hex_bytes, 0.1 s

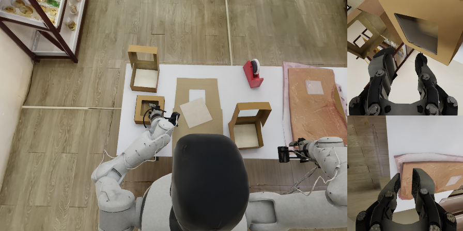R 560 1032 204, -2 97 24, -8 -25 97, 19. L -118 1117 433, -27 65 71, -36 62 -70, 34. Camera 1252, 0 94 33, 100 0 0

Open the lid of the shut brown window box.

800800800800800800D608AF7A88417AE876762C4F
